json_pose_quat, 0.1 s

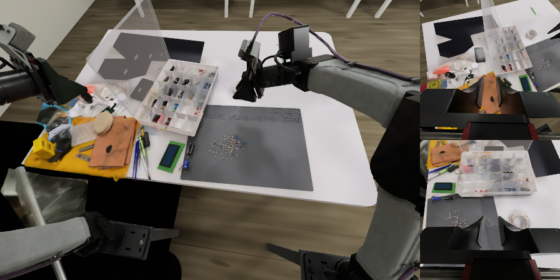R 472 -6 123, 16 89 -43, 98 -18 0, 34. L 351 420 243, 83 -36 -42, -38 -92 3, 30. Camera 62 2 564, 45 12 -89, 13 -99 -7
{"right": {"position": [0.472, -0.006, 0.123], "rotation": [0.342, -0.649, -0.542, -0.410], "gripper": 0.034}, "left": {"position": [0.351, 0.420, 0.243], "rotation": [0.116, 0.828, -0.157, 0.526], "gripper": 0.030}}

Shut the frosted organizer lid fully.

{"right": {"position": [0.469, -0.001, 0.122], "rotation": [0.342, -0.650, -0.541, -0.410]}, "left": {"position": [0.372, 0.425, 0.256], "rotation": [0.128, 0.812, -0.180, 0.540]}}
